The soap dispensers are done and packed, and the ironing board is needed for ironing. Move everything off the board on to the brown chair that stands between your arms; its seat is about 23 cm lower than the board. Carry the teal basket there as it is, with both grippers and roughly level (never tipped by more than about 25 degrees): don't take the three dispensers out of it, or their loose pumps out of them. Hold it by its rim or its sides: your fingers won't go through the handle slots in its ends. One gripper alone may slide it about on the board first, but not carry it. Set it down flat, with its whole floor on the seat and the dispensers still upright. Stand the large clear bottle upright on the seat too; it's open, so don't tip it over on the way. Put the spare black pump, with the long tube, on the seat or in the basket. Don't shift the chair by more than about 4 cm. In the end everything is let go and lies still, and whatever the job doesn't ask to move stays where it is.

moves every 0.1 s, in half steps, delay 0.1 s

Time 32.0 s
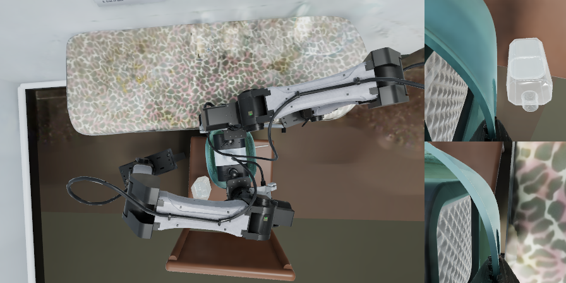C594 R497685257478597490489508599003 L503684210481598509510511401002

R499568384494494515498 L571586384497478492498
R496590392492490513498 L575606395496476489498
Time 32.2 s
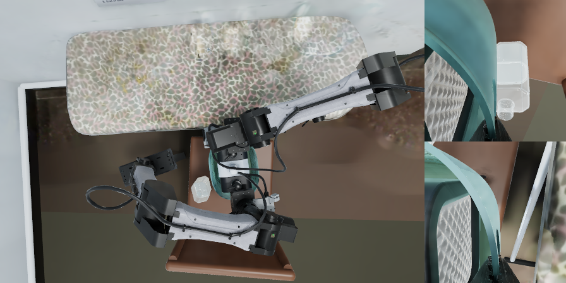C594 R499691248477597490486507599003 L506690201480597509512512401002

R496602398490488514498 L574616406496478489498
R494612413488488515498 L573628423496480489498
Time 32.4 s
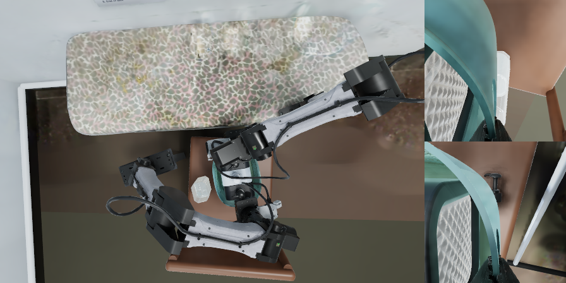C594 R501699240478597490482506598003 L509699193479597508517512402002

R495616422486486515498 L573632434494480489498
R496622432488486515498 L568638446496482489498
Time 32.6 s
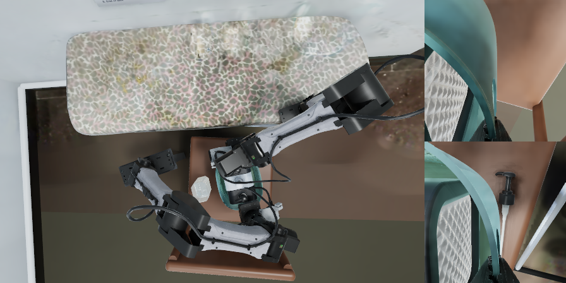C594 R502710235478597489477506597003 L513710188479597508521512403002

R497624435488488515498 L565640449497484491498
R501620445489490512498 L557634456497486491498
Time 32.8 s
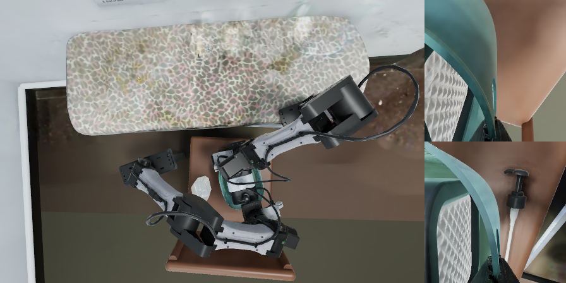C594 R504722231479597488474506596003 L516722186479597507525512404002

R503614453489490510498 L551626462497488491498
R501596466490492508498 L539606472497492492498
